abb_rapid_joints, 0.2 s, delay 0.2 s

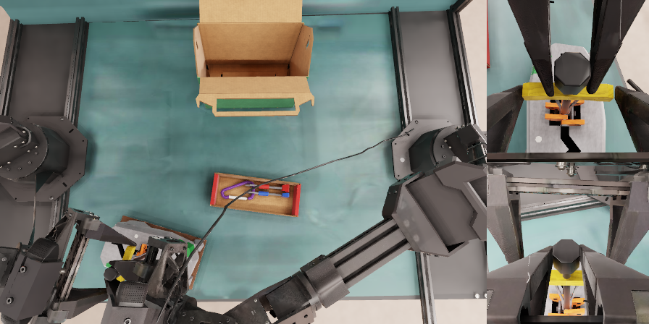R joints 29 45 -48 -52 52 60, -220 190 235, 25 86 -45, 97 -26 4, 18. L joints -57 -23 45 49 41 -72, -216 202 196, -20 -72 -67, -97 26 0, 69. Camera -137 12 681, 19 -2 -98, 0 -100 2
T_ROB_R: MoveAbsJ [29.1,45.3,-47.8,-51.7,52.3,60.2], vmax, fine, tool0;
T_ROB_R: g_MoveTo 18.0;
T_ROB_L: MoveAbsJ [-56.6,-23.4,44.6,49.2,40.8,-71.6], vmax, fine, tool0;
T_ROB_L: g_MoveTo 69.0;

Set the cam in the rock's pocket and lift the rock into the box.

T_ROB_R: MoveAbsJ [29.0,45.4,-47.7,-51.4,52.5,60.1], vmax, fine, tool0;
T_ROB_R: g_MoveTo 0.0;
T_ROB_L: MoveAbsJ [-55.5,-22.3,45.1,49.5,39.4,-71.6], vmax, fine, tool0;
T_ROB_L: g_MoveTo 69.5;
